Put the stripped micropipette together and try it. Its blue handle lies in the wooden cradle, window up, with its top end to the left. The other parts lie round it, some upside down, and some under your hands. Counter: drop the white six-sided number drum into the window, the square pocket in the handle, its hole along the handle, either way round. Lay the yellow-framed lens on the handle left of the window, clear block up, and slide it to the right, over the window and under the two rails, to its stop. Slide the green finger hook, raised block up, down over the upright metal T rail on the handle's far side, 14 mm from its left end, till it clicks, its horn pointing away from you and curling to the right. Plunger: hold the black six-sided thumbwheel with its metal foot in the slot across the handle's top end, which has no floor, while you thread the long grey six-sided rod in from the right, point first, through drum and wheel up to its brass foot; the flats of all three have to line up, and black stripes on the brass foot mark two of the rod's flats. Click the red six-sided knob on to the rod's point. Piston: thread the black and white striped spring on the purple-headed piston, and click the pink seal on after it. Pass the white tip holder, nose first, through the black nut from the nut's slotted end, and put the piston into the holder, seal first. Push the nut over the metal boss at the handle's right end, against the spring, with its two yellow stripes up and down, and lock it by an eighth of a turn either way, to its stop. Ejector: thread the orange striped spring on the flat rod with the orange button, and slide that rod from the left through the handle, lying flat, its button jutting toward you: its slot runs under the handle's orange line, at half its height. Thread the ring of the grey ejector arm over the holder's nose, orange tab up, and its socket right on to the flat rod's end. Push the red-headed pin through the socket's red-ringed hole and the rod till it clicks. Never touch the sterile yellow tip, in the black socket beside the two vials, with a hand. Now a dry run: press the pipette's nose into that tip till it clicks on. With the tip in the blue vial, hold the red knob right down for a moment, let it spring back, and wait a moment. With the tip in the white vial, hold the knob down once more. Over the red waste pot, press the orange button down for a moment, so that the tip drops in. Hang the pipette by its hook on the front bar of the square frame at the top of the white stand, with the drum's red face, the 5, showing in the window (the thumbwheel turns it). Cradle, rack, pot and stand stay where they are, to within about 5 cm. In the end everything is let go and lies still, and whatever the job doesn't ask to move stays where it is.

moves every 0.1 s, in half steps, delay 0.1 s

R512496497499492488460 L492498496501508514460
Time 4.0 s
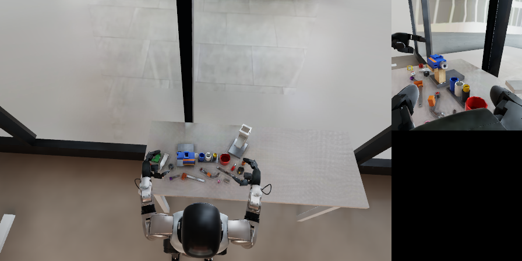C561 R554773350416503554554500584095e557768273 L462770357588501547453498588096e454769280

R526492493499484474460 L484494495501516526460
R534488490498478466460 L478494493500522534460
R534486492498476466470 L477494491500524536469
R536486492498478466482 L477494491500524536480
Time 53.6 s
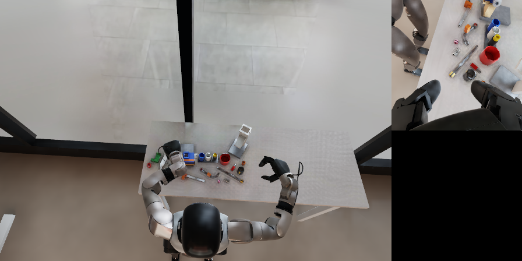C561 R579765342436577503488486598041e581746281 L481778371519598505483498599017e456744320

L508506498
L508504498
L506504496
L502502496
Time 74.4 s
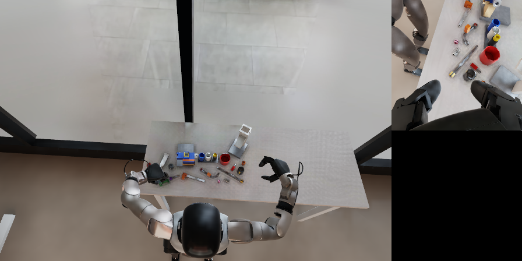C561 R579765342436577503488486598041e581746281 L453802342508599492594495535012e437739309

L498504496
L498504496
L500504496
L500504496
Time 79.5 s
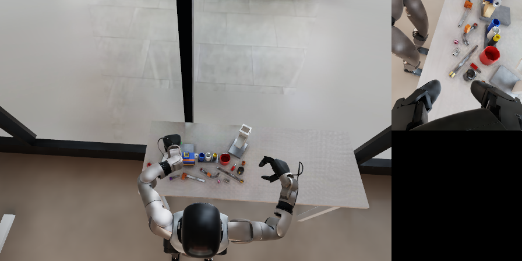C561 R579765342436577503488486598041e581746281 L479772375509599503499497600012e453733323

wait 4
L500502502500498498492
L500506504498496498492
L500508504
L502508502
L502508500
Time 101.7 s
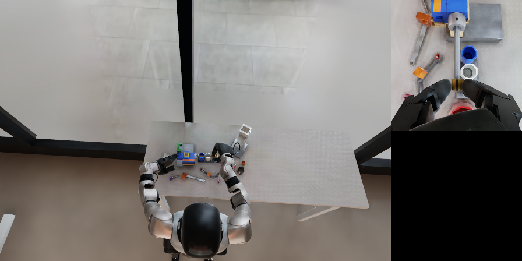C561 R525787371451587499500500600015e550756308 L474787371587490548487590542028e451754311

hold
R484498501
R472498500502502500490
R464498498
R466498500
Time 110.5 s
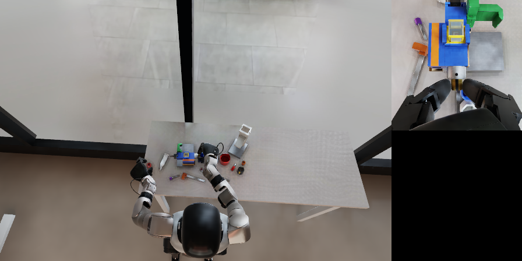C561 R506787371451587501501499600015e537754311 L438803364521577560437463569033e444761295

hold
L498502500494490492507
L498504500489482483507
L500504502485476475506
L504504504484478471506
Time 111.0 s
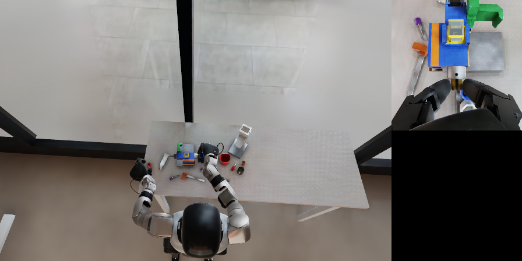C561 R506787371451587501501499600015e537754311 L436803364520579559431469565035e444761295

L506506504484478471505
L506508502484476471505
L506508502482476473505
L504508500482476473505
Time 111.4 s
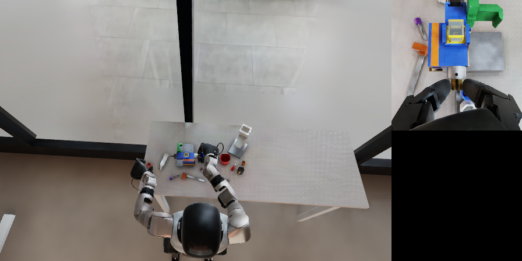C561 R506787371451587501501499600015e537754311 L437803365525580555419486557035e446760298

L506514502487486481505
L508518502493494488505
L508516504498498496505
L510514507500500498505
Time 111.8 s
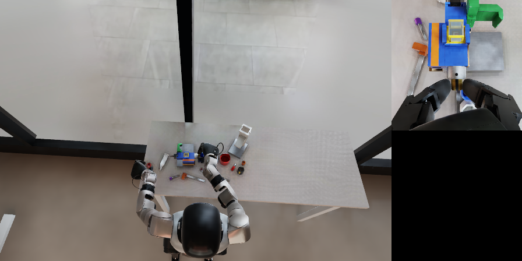C561 R506787371451587501501499600015e537754311 L437806365527581551413498549036e448759302

L511512509500502498505
L509510510
L508508508
L510508507
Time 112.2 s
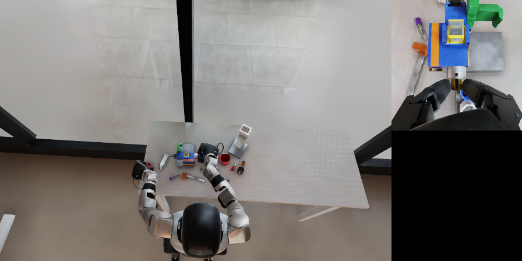C561 R506787371451587501501499600015e537754311 L437808366527581552413499549036e449760303

L510504505502504500472
L508500506502504500472
L508498506502504500481
L508500504500504500492
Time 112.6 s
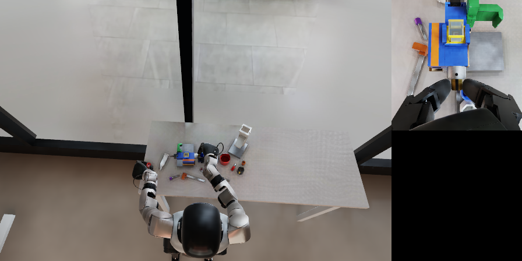C561 R506787371451587501501499600015e537754311 L437809366528581552413498549022e450760304

L508500504500504500492
L506500504500502500492
L506500502
L504500502
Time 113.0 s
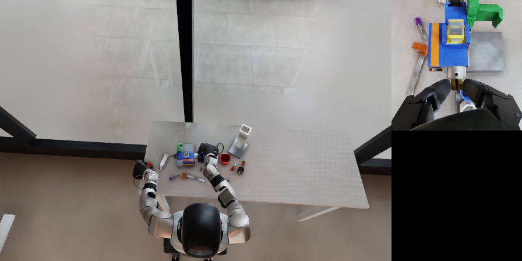C561 R506787371451587501501499600015e537754311 L438809366528581552413498550022e450760304

hold
hold
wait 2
L500494500499510510490
L500488498497522522490
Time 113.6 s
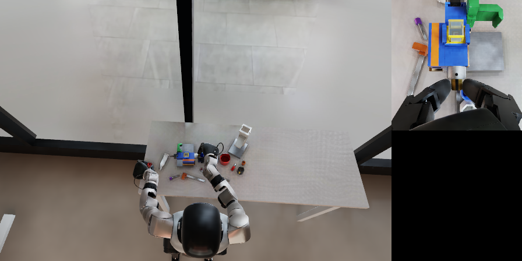C561 R506787371451587501501499600015e537754311 L438809367528581551414498550022e450760304

L502484498498530530490
L504486496498532532490
L504488494496532530490
L506488492496532530490
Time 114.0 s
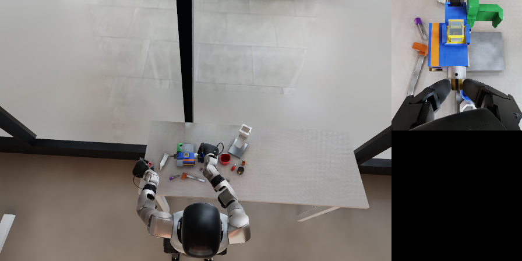C561 R506787371451587501501499600015e537754311 L439806366522586545427484566022e447759302

L505488490498532532490
L505490490498532532490
L505492488498532532490
L505494488498530532490
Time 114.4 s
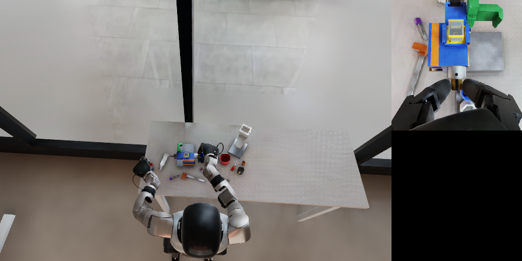C561 R506787371451587501501499600015e537754311 L440805364514590540445473579022e444758299

L505494486498530532490
L505494488498530532490
L503494486498530532490
L503496486498530532490
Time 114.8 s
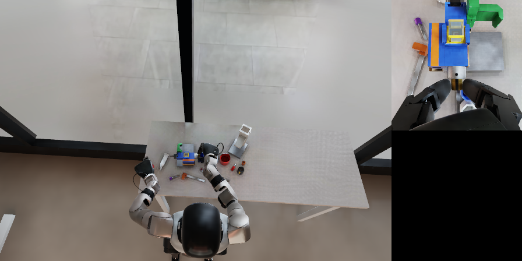C561 R506787371451587501501499600015e537754311 L442804362504593537467466588022e441757298

L503498486498530532490
L503498486498530532490
L501498486498530532490
L501496486498530532490
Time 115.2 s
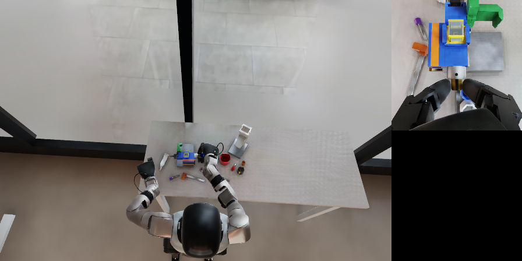C561 R506787371451587501501499600015e537754311 L443804359494593536492464593022e439755297

L503498486498530532490
L503496486498530532490
L503496488498530532490
L501496488498530532490
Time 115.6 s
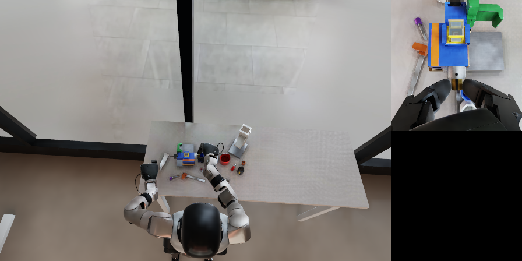C561 R506787371451587501501499600015e537754311 L445804357485592536514466593022e437753296

L501498488498530532490
L501498486498530532490
L501500488498530532490
L501500488500530532490
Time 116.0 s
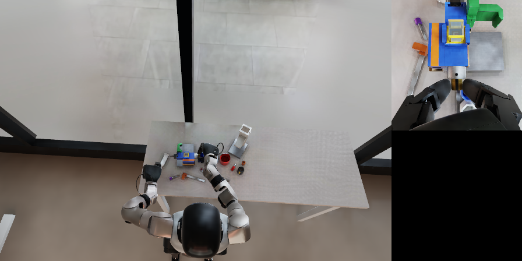C561 R506787371451587501501499600015e537754311 L446804354476589539538472588022e435751297

L499502488500530534490
L497502486498528534490
L497504488498528534490
L497506490498528532490
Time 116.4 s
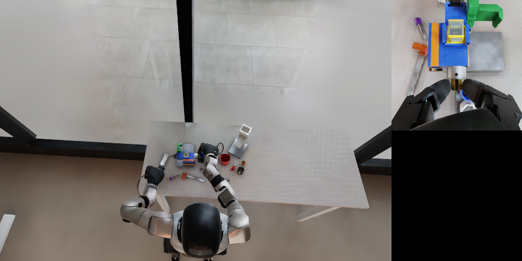C561 R506787371451587501501499600015e537754311 L447805352468584543559482579022e435749297

L494510492500530532490
L488512495498528534490
L488512497499518524490
L490510499499508512490
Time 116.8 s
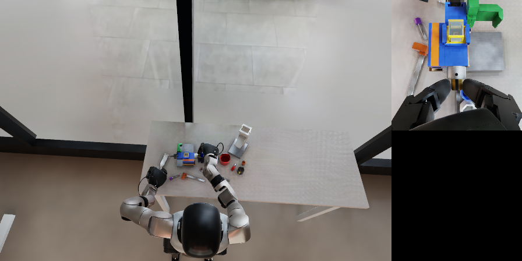C561 R506787371451587501501499600015e537754311 L448806351462579549575494566022e435749299

L490508499
L492508500
L492504500
L490502501
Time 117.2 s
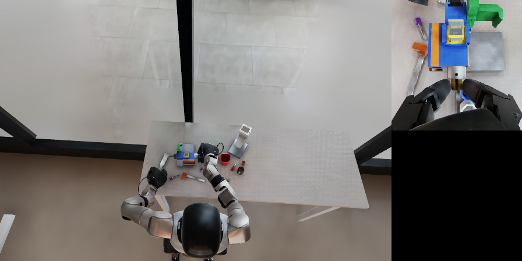C561 R506787371451587501501499600015e537754311 L448808351462578550577497564022e435749299

L488500501
L488500501
L488500501e499506490
L490500501e497506490
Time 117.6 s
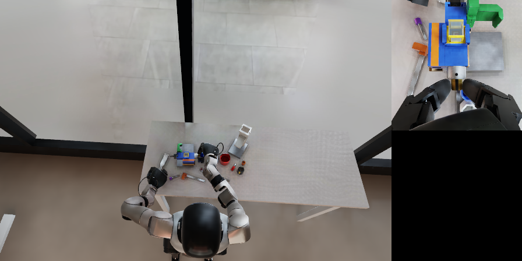C561 R506787371451587501501499600015e537754311 L447808351462578550577496564022e435749299

L494500500
hold
hold
hold
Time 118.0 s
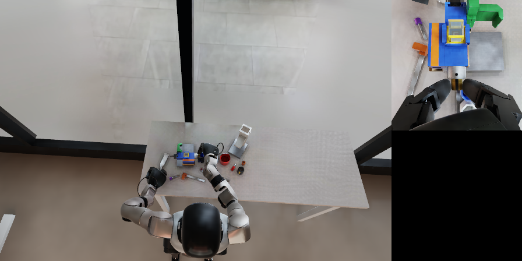C561 R506787371451587501501499600015e537754311 L447808351461577550576497565022e435750298

L500500500500498500519
L500500500502500500519
L500500498502500500511
L500500500502500500509
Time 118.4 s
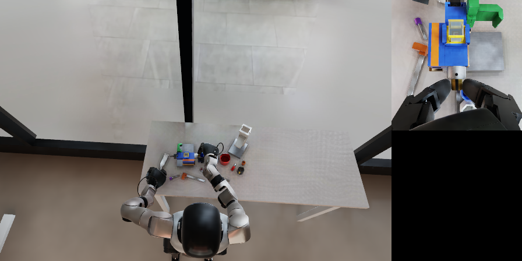C561 R506787371451587501501499600015e537754311 L446808351460577549576498565027e435750298

L502500502502500500507
L502500500500500500506
L502500500500500500506
L502500500500500500505
